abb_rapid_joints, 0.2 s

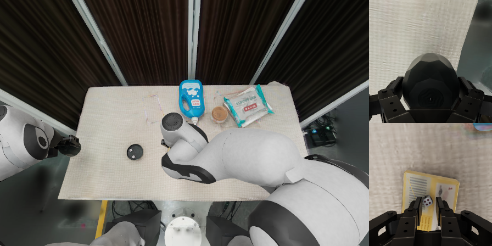R joints 5 26 30 -130 -26 150 11, 414 74 41, -1 0 -100, 1 -100 0, 20. L joints 0 -3 40 -147 4 145 155, 345 530 143, 0 0 -100, -28 96 0, 69. Camera 205 12 908, 37 4 -93, 10 -99 0
T_ROB_R: MoveAbsJ [5.3,26.4,30.1,-130.3,-26.0,150.5,10.6], vmax, fine, tool0;
T_ROB_R: g_MoveTo 19.9;
T_ROB_L: MoveAbsJ [-0.5,-3.5,39.6,-147.5,3.8,144.7,155.1], vmax, fine, tool0;
T_ROB_L: g_MoveTo 69.3;

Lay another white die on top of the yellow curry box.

T_ROB_R: MoveAbsJ [5.1,25.3,30.5,-130.8,-25.8,150.2,10.8], vmax, fine, tool0;
T_ROB_L: g_MoveTo 29.6;
